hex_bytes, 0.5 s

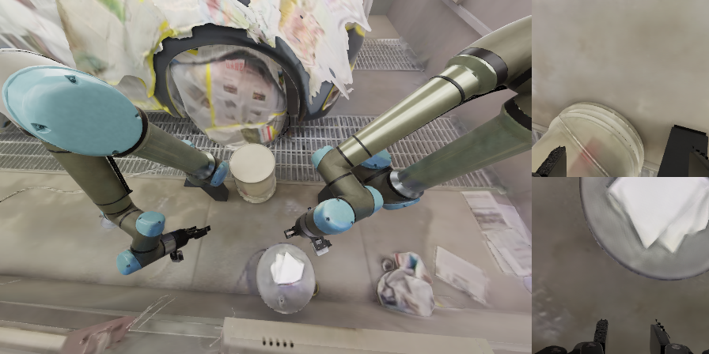R 104 647 61, -16 99 -2, -92 -16 -35, 34. L -340 787 90, 36 83 43, -92 38 4, 88. Camera 1147, -2 90 43, 100 2 0

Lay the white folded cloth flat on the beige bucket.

96F82A7BA83681D8529DB8258347CA7E2816848001
